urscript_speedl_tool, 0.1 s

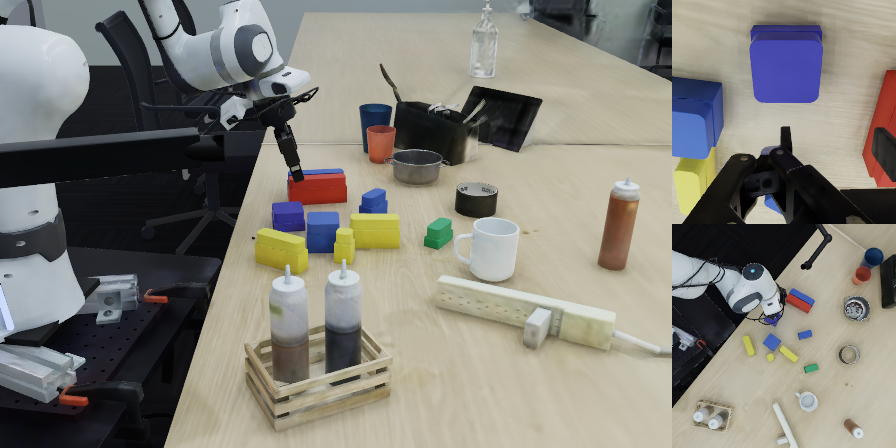R -78 453 1278, 29 96 2, -15 2 99, 63. Camera 554, 0 40 91, 100 0 0

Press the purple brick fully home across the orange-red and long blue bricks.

speedl(in_tool([0.042, -0.031, 0.006, 0.00, 0.00, 0.00]), a=5)
rq_move(0)
